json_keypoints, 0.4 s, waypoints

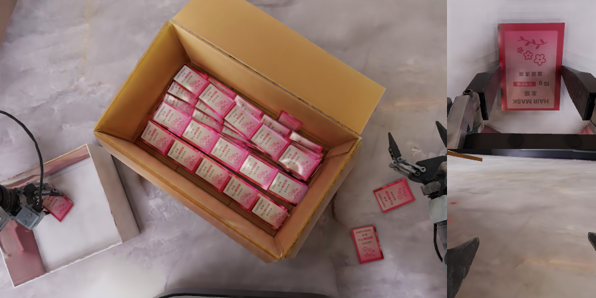R 423 -353 126, 94 23 -26, 24 -97 1, 101. L 236 522 17, -11 -16 -98, -80 60 -1, 59. Camera 302 -1 871, 10 8 -99, 1 -100 -8
{"right": {"points": [310.4, -380.5, 157.4, 408.4, -294.4, 124.8, 437.3, -412.3, 126.4]}, "left": {"points": [249.2, 540.5, 134.5, 204.8, 545.5, 16.4, 267.8, 498.2, 16.9]}}

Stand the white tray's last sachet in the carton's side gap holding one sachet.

{"left": {"points": [250.9, 536.9, 169.4, 209.6, 539.0, 50.9, 267.6, 494.4, 52.5]}}
